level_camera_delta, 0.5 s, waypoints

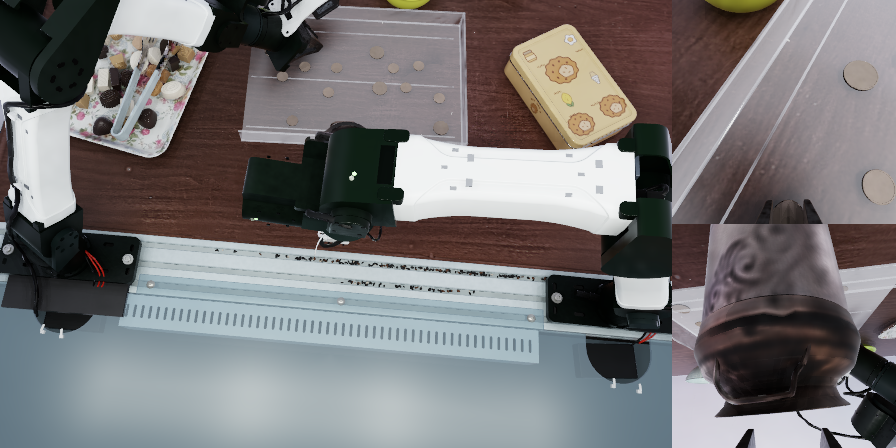R 23 640 301, 3 70 71, -99 -8 12, 34. L -25 800 565, 64 71 30, 43 0 -90, 17. Camera 817, 1 95 30, 100 -2 0

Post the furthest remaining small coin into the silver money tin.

R590441523490530527501 L486448472506507514496
